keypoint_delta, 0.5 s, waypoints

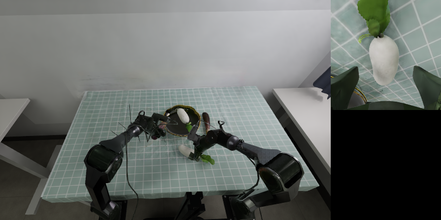R 150 781 361, -30 94 13, -47 -3 -88, 87. L -54 773 466, 19 94 29, -91 6 41, 40. Camera 855, 0 77 64, 100 0 0

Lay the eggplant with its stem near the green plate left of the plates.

R499491499496495510496500499 L481504568511497489442501534
